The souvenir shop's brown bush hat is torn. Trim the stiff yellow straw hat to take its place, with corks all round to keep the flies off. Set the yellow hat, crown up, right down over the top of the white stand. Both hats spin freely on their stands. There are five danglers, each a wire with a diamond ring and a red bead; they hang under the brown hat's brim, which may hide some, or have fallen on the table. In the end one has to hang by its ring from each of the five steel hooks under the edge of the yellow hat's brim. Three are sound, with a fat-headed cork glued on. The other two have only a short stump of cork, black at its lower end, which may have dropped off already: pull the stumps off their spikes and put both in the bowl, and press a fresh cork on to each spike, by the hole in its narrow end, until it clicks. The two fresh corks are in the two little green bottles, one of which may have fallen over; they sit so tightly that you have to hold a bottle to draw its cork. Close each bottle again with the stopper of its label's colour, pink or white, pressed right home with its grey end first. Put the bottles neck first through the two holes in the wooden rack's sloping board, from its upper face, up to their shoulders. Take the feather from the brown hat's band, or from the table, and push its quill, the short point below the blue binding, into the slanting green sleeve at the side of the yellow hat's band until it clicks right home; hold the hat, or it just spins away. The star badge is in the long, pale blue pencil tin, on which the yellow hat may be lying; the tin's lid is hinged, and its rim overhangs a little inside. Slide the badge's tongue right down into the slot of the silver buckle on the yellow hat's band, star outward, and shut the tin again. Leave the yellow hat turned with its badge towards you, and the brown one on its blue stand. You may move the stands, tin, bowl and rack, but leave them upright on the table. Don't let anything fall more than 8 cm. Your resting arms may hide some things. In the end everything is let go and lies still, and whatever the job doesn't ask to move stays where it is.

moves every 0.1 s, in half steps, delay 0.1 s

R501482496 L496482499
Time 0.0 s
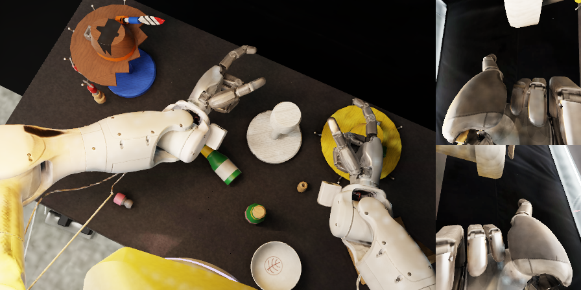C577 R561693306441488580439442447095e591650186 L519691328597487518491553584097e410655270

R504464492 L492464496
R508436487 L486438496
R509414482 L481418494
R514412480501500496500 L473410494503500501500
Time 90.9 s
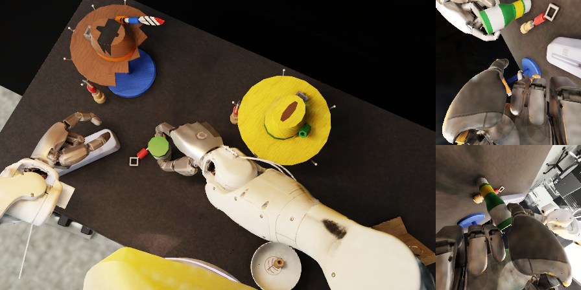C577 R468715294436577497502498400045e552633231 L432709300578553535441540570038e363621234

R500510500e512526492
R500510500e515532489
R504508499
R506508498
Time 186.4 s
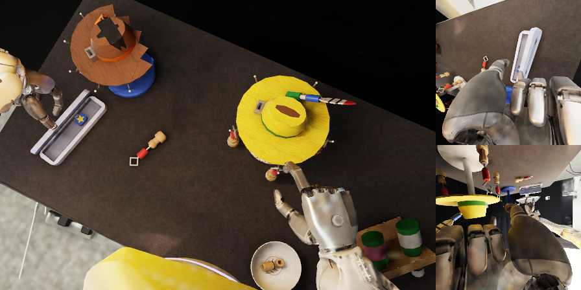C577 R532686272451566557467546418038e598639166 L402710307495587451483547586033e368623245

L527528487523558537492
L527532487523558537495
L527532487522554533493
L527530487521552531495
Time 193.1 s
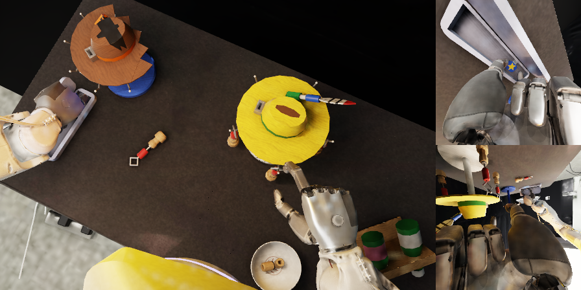C577 R532686272451566557467546418038e598639166 L401733321462589525543493590040e372627250

L500512500
L500510500
L500506500500498500493
L500506500500498500493
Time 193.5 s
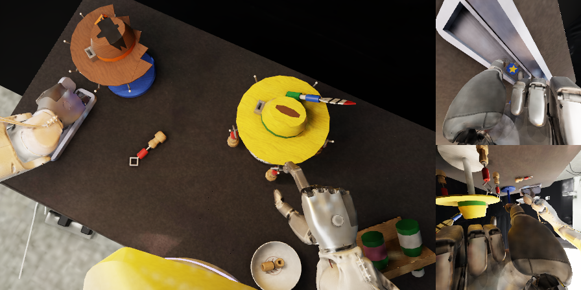C577 R532686272451566557467546418038e598639166 L401735321462589525543493590040e373628251

L500506500500500500495
L500504500
L502504499500500500468
L502502499498500501469
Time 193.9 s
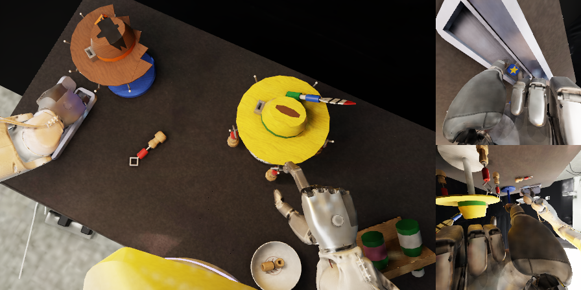C577 R532686272451566557467546418038e598639166 L401736322462589525543493590031e373629252

L500502500498500501476
L499502498500500500476
L499502498500500500476
hold
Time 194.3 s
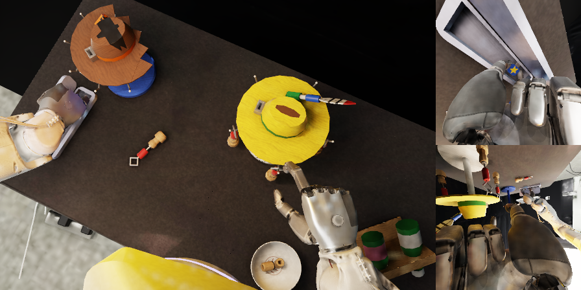C577 R532686272451566557467546418038e598639166 L401736322461589525543493590028e373629252

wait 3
L505498496
L508494493
L507492496
L506488500
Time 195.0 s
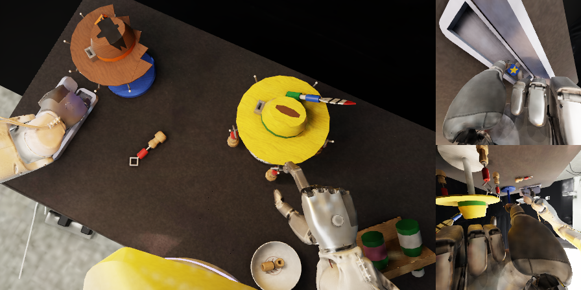C577 R532686272451566557467546418038e598639166 L402736320461589524543494590028e373628251

L508480499
L508474497
L511464496
L517456494
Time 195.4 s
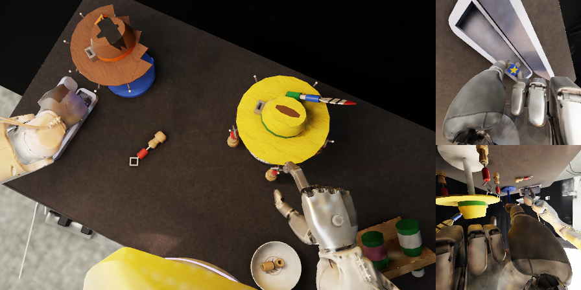C577 R532686272451566557467546418038e598639166 L404730319461589524543494590028e371627249

L515462495
L511468496
L506482498
L501494502
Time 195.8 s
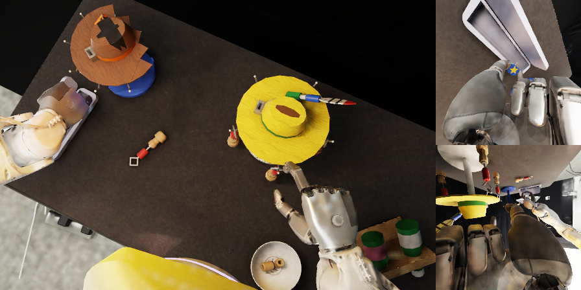C577 R532686272451566557467546418038e598639166 L407724318461589525543494590028e369625245

hold
hold
L511494490496502493490
L523490480489506485490
L543484460478512472490
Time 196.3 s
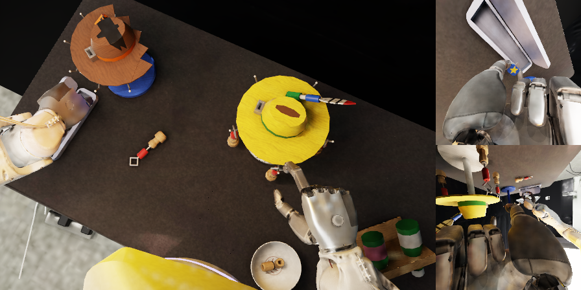C577 R532686272451566557467546418038e598639166 L409723315467592521545496589028e368624243

L559480442468516462490
L574472445468514456490
L589466451469512451490
L601460468473504452490
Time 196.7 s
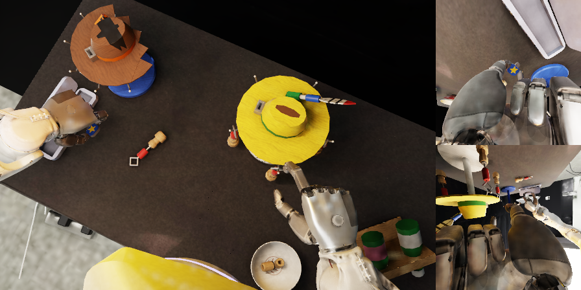C577 R532686272451566557467546418038e598639166 L423719305495600502553501585028e366622240

L609456484478496455490
L616454492483494455490
L617456496483492457490
L616454499481492458490
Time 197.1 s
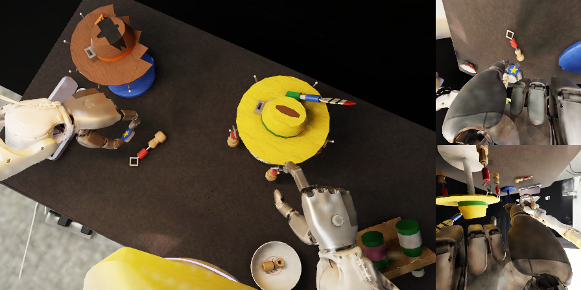C577 R532686272451566557467546418038e598639166 L450710300534593484549497587028e369624246

L615454503482492460490
L615454508483492463490
L614454512484492465490
L611452517483492470490
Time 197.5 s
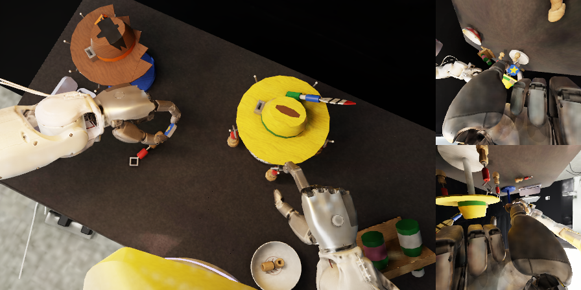C577 R532686272451566557467546418038e598639166 L472701301558578476543495590028e375627254

L611450522484492472490e556504559
L613448527485494475490e565502560
L611448530484494478490
L609450529482494479490
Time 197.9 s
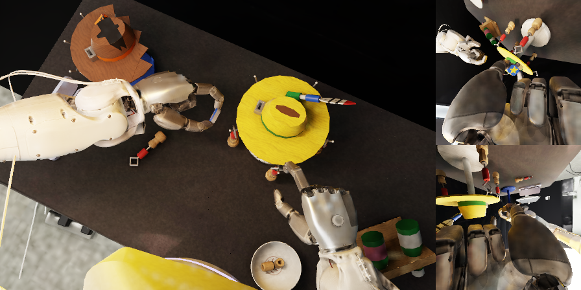C577 R532686272451566557467546418038e598639166 L496690306574561471537499593028e387629266

L605452530485494480490
L581476521489496485490
L553500514492498490490
L525520506
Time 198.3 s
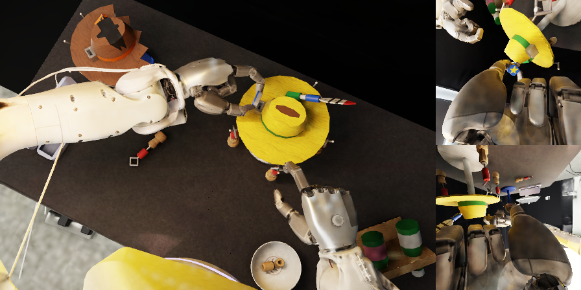C577 R532686272451566557467546418038e598639166 L517684312582547468534504594028e400632274

L507532502
L501522502
L500506500
hold
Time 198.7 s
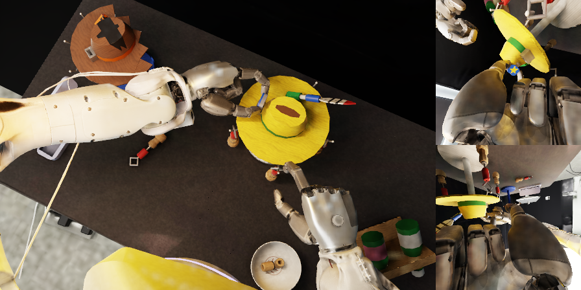C577 R532686272451566557467546418038e598639166 L518688312582547468534504594028e403635275

hold
L499508503501498502490
L497518503
L497520503
L498514501
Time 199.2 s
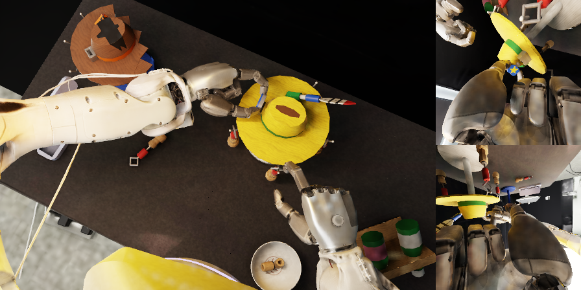C577 R532686272451566557467546418038e598639166 L517690312582547469533504594028e404635275

L500512500
L500512500
L500512500
L501512502
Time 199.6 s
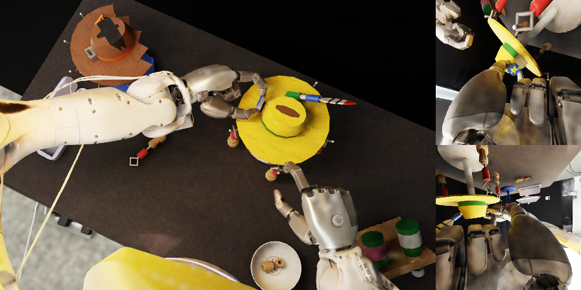C577 R532686272451566557467546418038e598639166 L517693312582547469533504594028e404637275

L501506502
hold
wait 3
L500502500501500502521
L500502500501500502521
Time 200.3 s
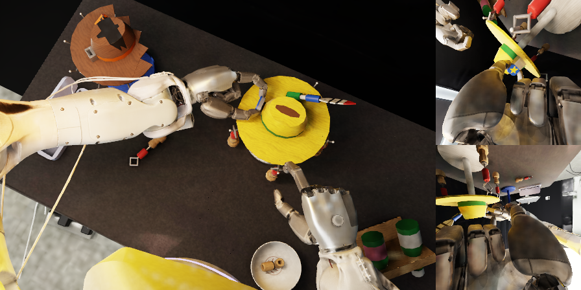C577 R532686272451566557467546418038e598639166 L517694312582547469534504594028e405637275

L500500500500500500518
hold
hold
hold
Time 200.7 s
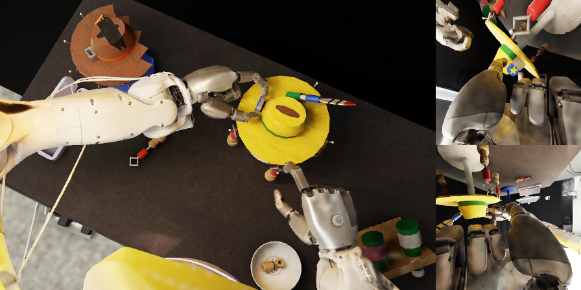C577 R532686272451566557467546418038e598639166 L517694312582548469533504594043e404637275

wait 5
L487486504
L476472510
L456474508489492499500
L440480503478486497500
R486506513 L422512495459476493506
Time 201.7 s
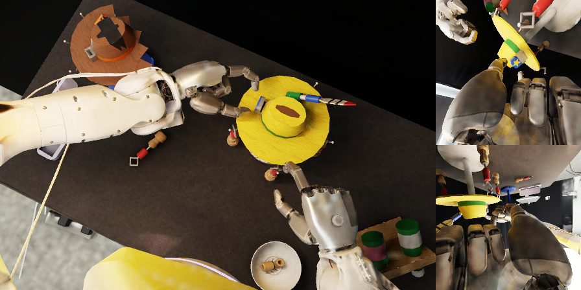C577 R532686272451566557467546418038e598640168 L508688313584544469529512595043e396634271

R474512528 L409542482444466490506
R464520542 L406552477439464493507
R460530551 L409548480437464494505
R481540542e480540541 L408544483440460497507
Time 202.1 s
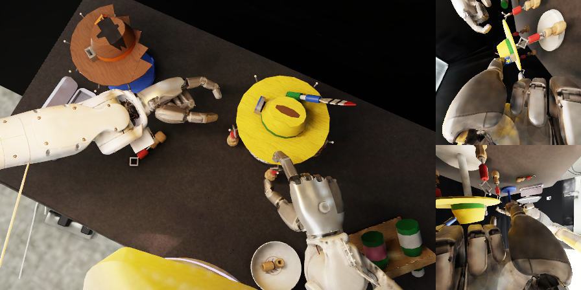C577 R527690279451566557467546418038e596643175 L492696309593527476509547588051e385634264

R503544533e482536521 L406542483442458503506
R518532515 L404534490448452507508
R525510500 L404526497452448514505
R540502495 L403522499454446514507
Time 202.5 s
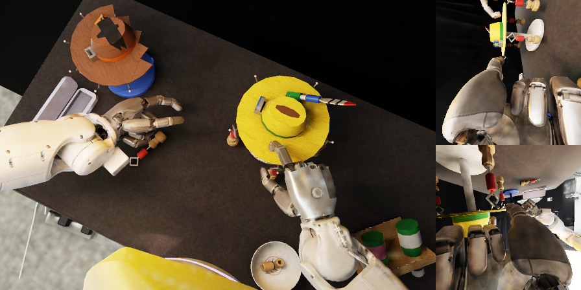C577 R528697284451566557467546418038e594649179 L472704306597524499481579558060e375630254

R549500494 L405520501458444512506
R557500500 L407520500458442508508
R565500503 L407520500459440503505
R565498512 L407520500461438496507
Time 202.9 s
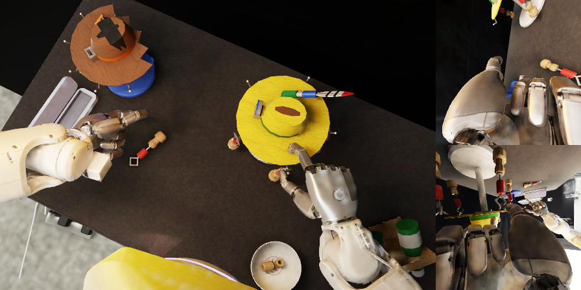C577 R539697283451566556467546417038e596646175 L452708306588536531459590515069e368624245

R565498518 L410518501463438491506
R560498526 L410520501465440489507
R557498531 L408520502465438484505
R549498538 L418514507468440479506
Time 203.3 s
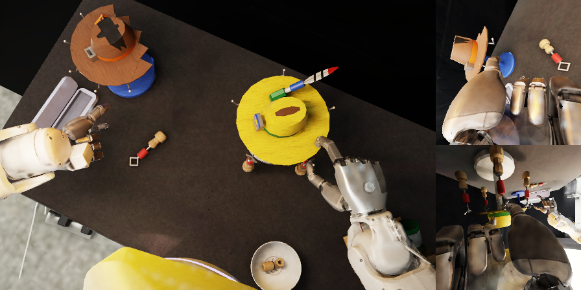C577 R552697288451566557467546418038e596645174 L433712306570542557469591471078e365621239

R545498546 L428510512466440476505
R536498551 L441506518466442474505
R531500555 L451502523465444472500
R525500549 L455500524467444471505
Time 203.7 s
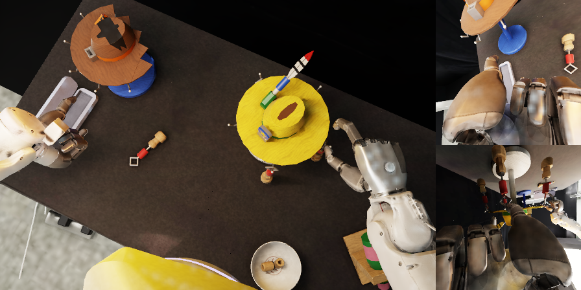C577 R563697299451566557467546418038e594646181 L417713311546550574513578439085e364620236

R515498539 L456500526467442471500
R511498513 L456500526469442470505
R507498489 L454500526473442469500
R505500490 L459500522476448472500
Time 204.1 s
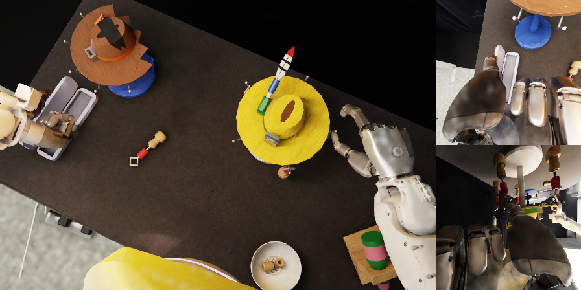C577 R566697303451566557467546418038e593647185 L407713317524559577557555439091e365621237

L462502519478454474500
L475502513485468482500
L484500508490478489500
L492500503494490496500
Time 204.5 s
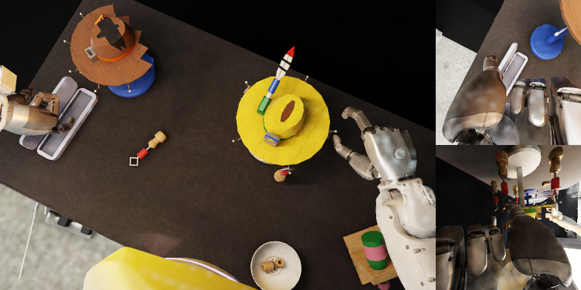C577 R566697303451566557467546418038e593646184 L401712321514565574577540451091e365621238

hold
hold
hold
hold
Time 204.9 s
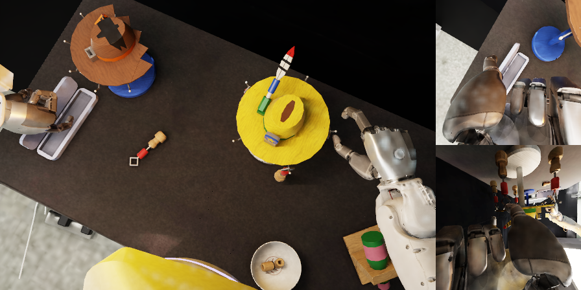C577 R566697303451566557467546418038e593646184 L400713321513566574579538452091e365621238

hold
hold
hold
hold
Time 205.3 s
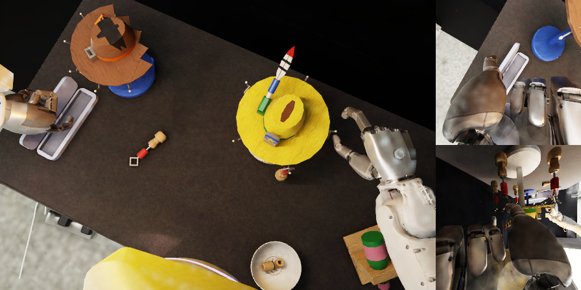C577 R566697303451566557467546418038e593646184 L401713321513566574579538452091e365621238

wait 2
R513496494 L499518498499500496500
R523490488 L501534497497498492500
R534486482 L501546496499498490500
R540484480 L500554494498500488500
R535486484 L509540489502500499500
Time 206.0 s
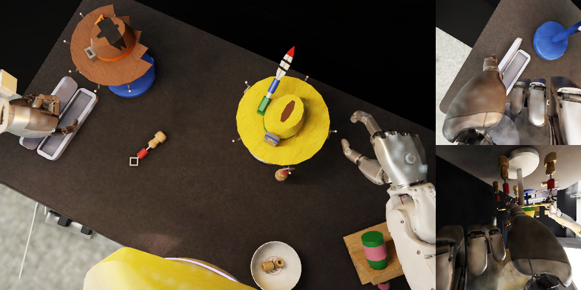C577 R571695299451566557467546418038e595645181 L401720320517566573582532452091e367623242

R527488487 L517522488506500513500
R515494493 L512512492510500516500
R506498498 L505508496510500518500
L504506494509500520495
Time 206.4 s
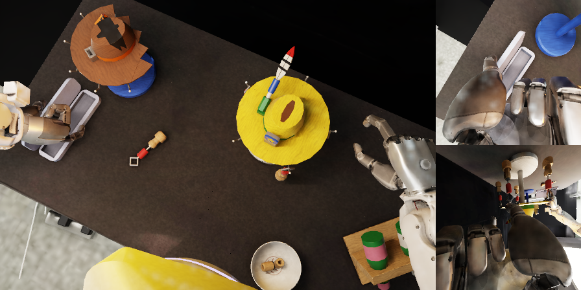C577 R576694297451566557467546418038e596644178 L404725318511563577577543454091e367624243

L506504492509500520495
L507504489510500518487
L508504487510502518489
L511510483505504515476
